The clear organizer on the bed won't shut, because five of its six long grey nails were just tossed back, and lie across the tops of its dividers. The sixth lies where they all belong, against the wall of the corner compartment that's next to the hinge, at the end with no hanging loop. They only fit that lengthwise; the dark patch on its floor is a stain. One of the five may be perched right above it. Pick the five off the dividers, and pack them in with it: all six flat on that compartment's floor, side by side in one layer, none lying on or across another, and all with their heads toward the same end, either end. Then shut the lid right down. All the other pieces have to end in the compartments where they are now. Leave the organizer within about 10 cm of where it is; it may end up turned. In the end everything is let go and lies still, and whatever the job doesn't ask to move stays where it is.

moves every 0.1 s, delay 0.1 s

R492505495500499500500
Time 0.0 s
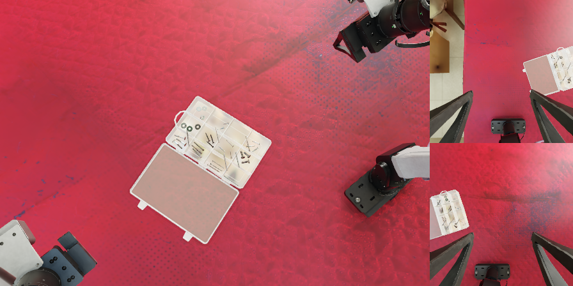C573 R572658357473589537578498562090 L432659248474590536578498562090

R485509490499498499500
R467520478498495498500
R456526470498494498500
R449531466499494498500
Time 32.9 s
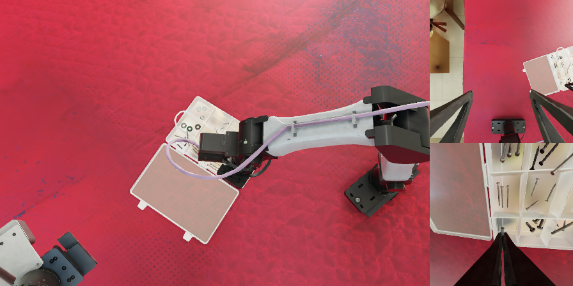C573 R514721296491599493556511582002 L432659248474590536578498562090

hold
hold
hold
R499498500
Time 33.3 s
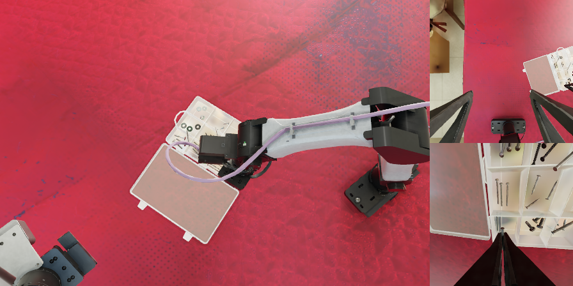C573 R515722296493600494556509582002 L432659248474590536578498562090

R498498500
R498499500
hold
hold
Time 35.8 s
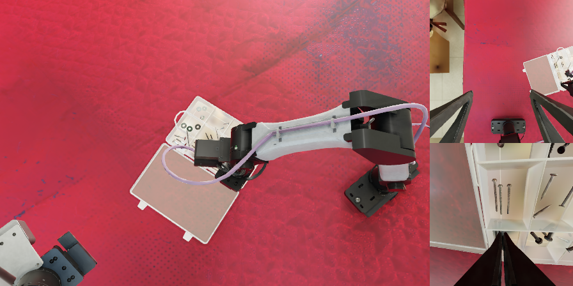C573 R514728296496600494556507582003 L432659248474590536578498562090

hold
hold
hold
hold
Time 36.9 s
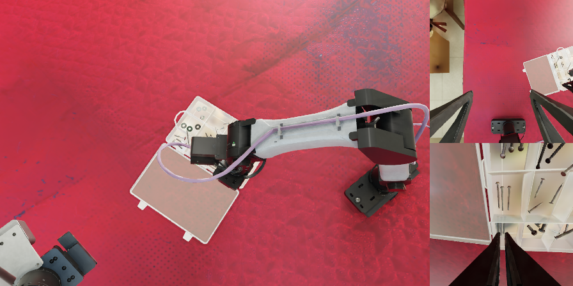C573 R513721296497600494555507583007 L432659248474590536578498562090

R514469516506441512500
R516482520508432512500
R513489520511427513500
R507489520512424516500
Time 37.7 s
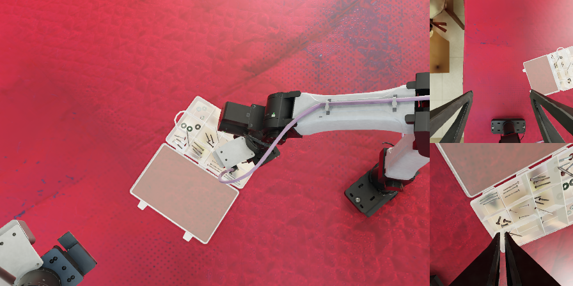C573 R522713308482598497443492582007 L432659248474590536578498562090

R500487517521422518500
R500489517523423517500
R499501512519440515500
R497512507514457512500
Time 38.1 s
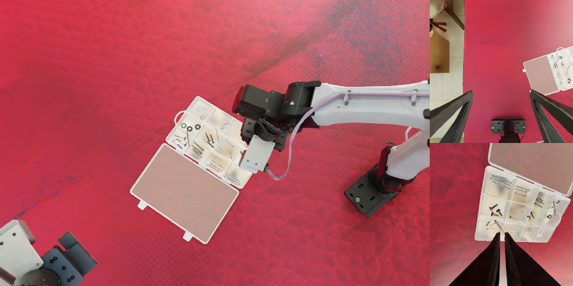C573 R524712315472596498407473524007 L432659248474590536578498562090

R495515503508473509500
R493512502504484507500
R491505501502490506500
R494502500500494504500
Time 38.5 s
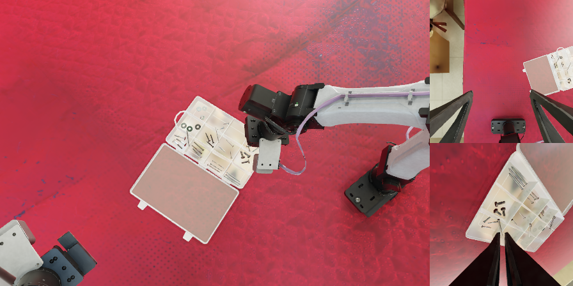C573 R524718316467594498406467496007 L432659248474590536578498562090

R497500498500496503500
R499499498499497502500
R500500498499498502500
R500499497499498501500
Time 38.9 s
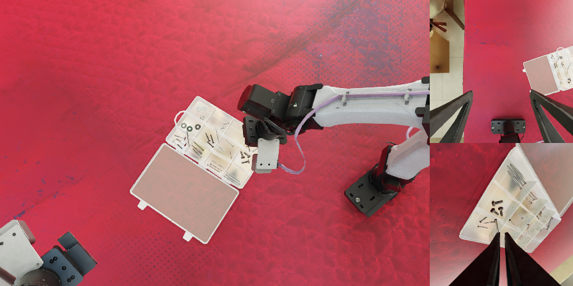C573 R523718317465594498407465493007 L432659248474590536578498562090

R501499498
R500498499
hold
hold
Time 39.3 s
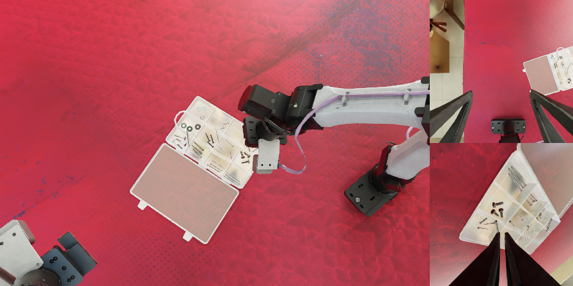C573 R523718316465593497407464492007 L432659248474590536578498562090

hold
hold
R501501501500500500514
R501504502500500500514
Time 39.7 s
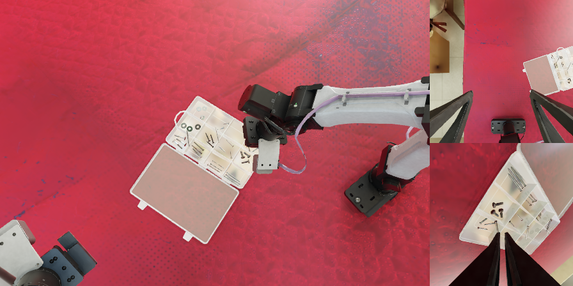C573 R523718316465593496407464492010 L432659248474590536578498562090

R502508503500500500507
R501509503
R500510503
R499511503
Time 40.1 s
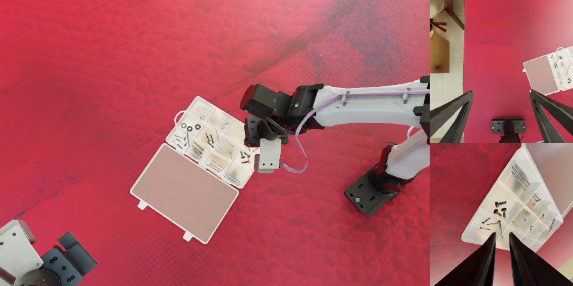C573 R524720317464593497407464492020 L432659248474590536578498562090

R498512502
R499514501
R499511500
R499508500
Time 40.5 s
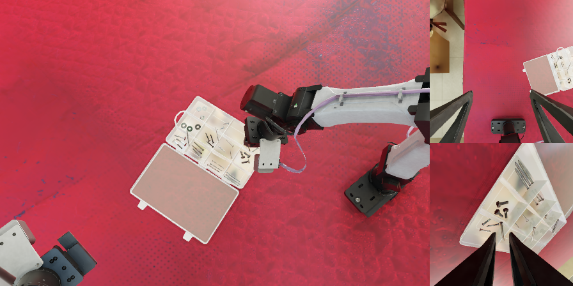C573 R524722317464593497407464492020 L432659248474590536578498562090

R499505500
R499505501
R500505500
R500505500
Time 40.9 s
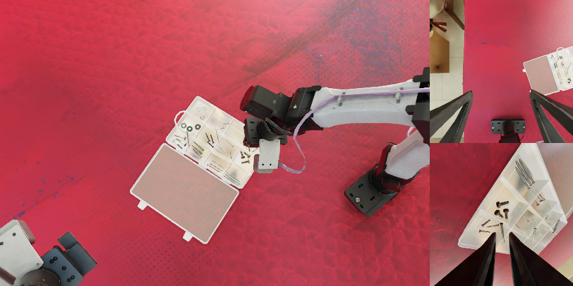C573 R524723317464593497407464492020 L432659248474590536578498562090

R500503500
hold
hold
hold
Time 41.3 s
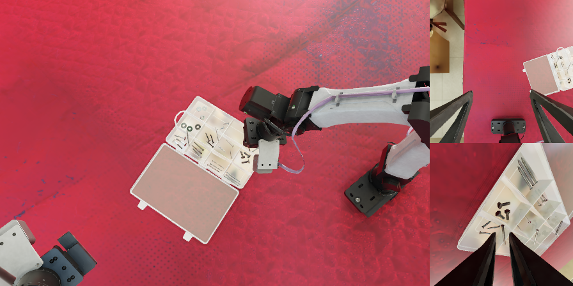C573 R524724317464593496407464492020 L432659248474590536578498562090

R499502500
R499503501
R499503501
hold
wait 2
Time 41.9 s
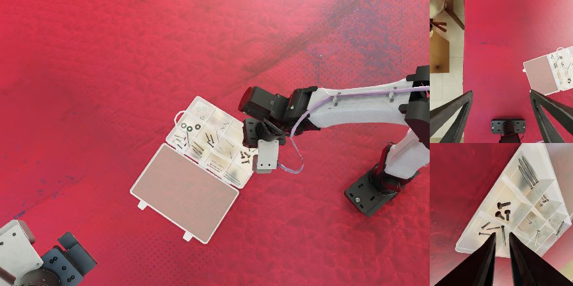C573 R524724318464593496407464492020 L432659248474590536578498562090

hold
R500500500500501500480
R500500500500501500480
R504502500500501498495
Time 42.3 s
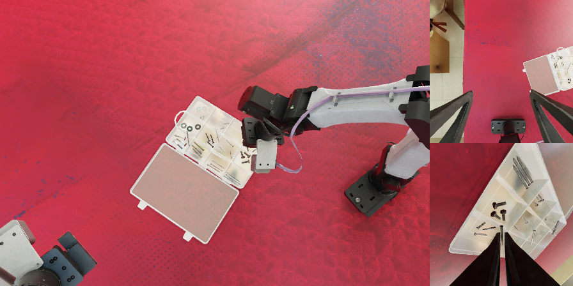C573 R522724318462592496408461491004 L432659248474590536578498562090

R506503500
R506503500
R506502500
R506493500
R506484500
R504468497497507497499
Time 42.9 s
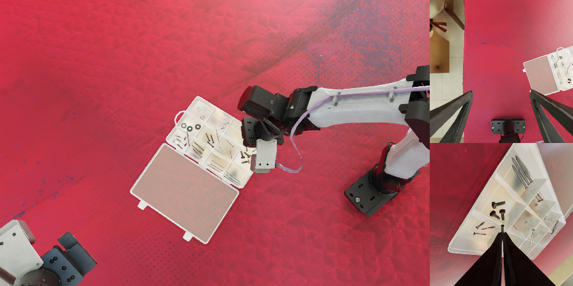C573 R523724318463593496408463492002 L432659248474590536578498562090

R499453496495513498499
R489455492491531498499
R485466486487547497499
R487482479484558494499
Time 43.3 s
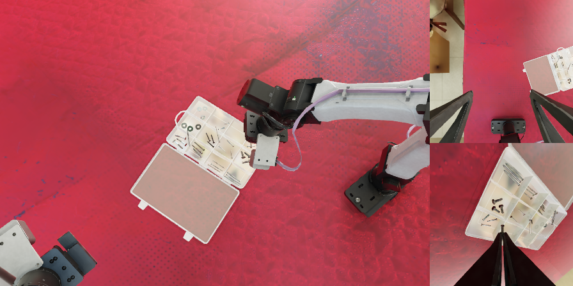C573 R524715317469595497405470510002 L432659248474590536578498562090

R488491477483565492499
R486494480484569492499
R483493482485571493499
R483492481487573494499
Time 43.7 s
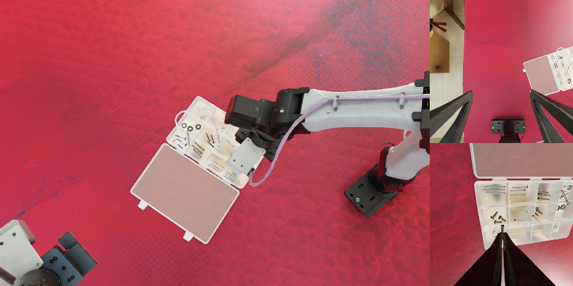C573 R523714310480598498425487565002 L432659248474590536578498562090

R482491481489573494499
R482492479491574494499
R483493479493574494499
R483495479495574495499
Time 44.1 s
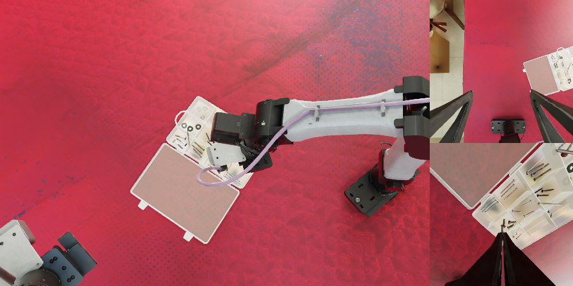C573 R520714304491600498483500598002 L432659248474590536578498562090

R484497479497574495499
R486508485499557498499
R488517491500539501499
R489518496500522503499
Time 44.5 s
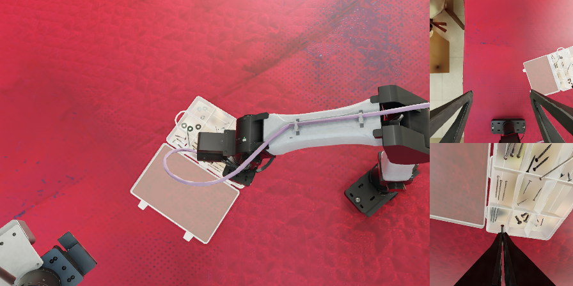C573 R518715298499600499539501592002 L432659248474590536578498562090

R488517498501512505499
R485509498501506506499
R484503498501503507499
R483499498501501507499
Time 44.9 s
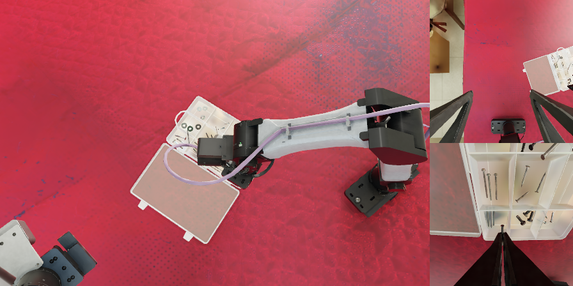C573 R519722298503600499556499583002 L432659248474590536578498562090

R484498498501500507499
R486498498501500506499
R486498498501500506499
R488498498501500505499
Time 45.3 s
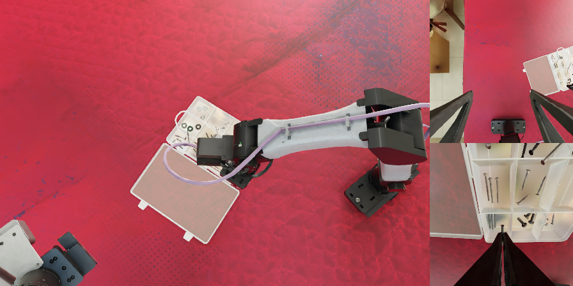C573 R518722298501600499556500583002 L432659248474590536578498562090

R491498498501500504499
R494498499
R496498500
R498498500
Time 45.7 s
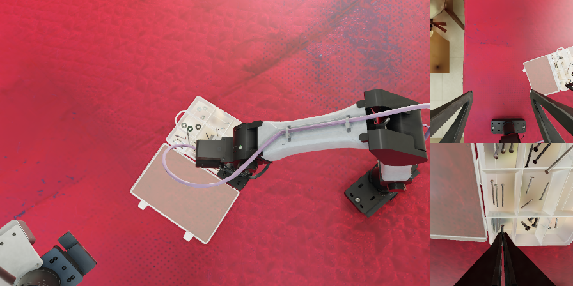C573 R516722297498600500556501583002 L432659248474590536578498562090

hold
hold
hold
hold
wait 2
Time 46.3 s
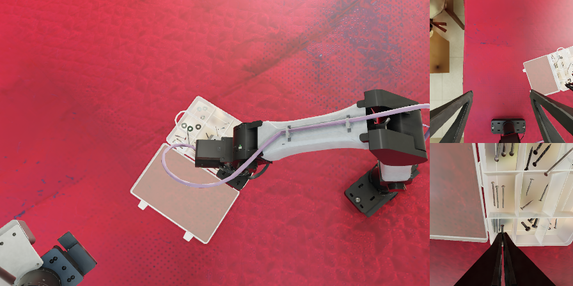C573 R515721297497600500556501583002 L432659248474590536578498562090

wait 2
R501502500
R502504500500501498499
R502509500
R502512500499501497499
R502512500499501497499
R501512500
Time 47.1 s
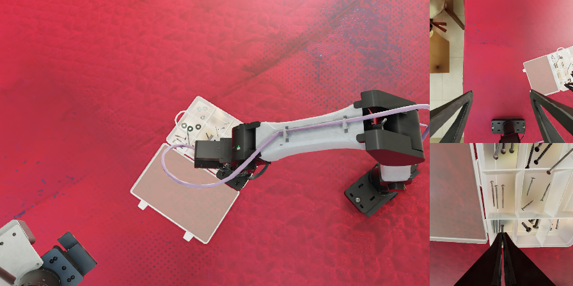C573 R516723297499600500557500582002 L432659248474590536578498562090

R500511500500501498499
R499511500
R500510500
R499508500
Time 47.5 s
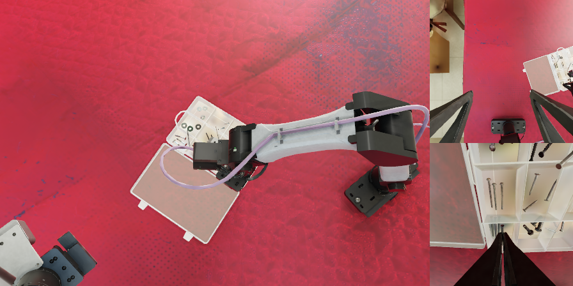C573 R516726297501600500557499582002 L432659248474590536578498562090

R499508500500500499499
R499508500
R500507500
R500504500
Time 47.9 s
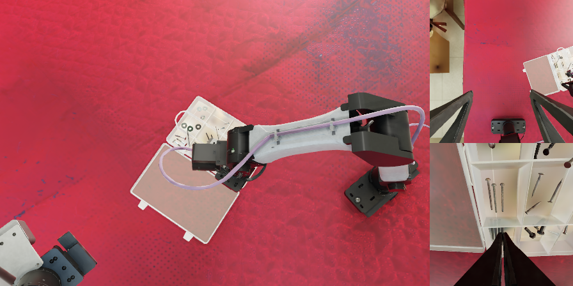C573 R516727297502600500558499582002 L432659248474590536578498562090

R499502500
R499502500
R499502500
R500502500
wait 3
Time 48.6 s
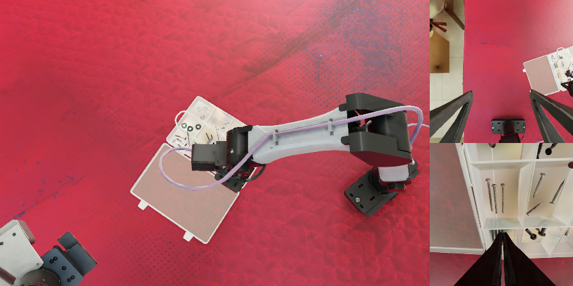C573 R515728297502600500558499582002 L432659248474590536578498562090

hold
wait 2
R501501500500500500514 L500500500500500500460
R501501500500500500507 L500500500500500500460
L500500500500500500460
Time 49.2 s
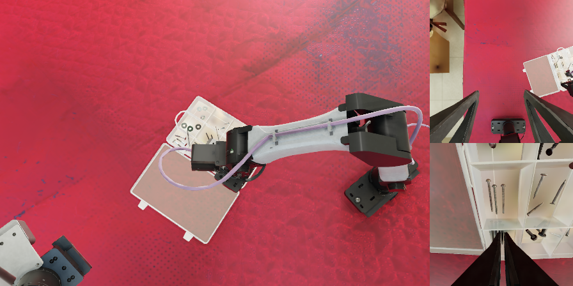C573 R515728297502600500558499582008 L432659248474590536578498562061

L500500500500500500469
R502501500 L500500500500500500479
R502501500 L500500500500500500494
R502501500
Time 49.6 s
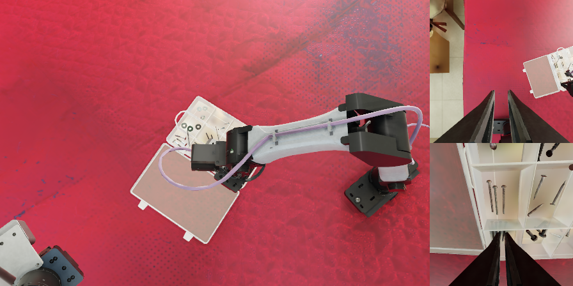C573 R515728297501600500558499582007 L432659248474590536578498562021

hold
hold
R500490500 L509506510498502498500
R500480500 L518513521497504496500
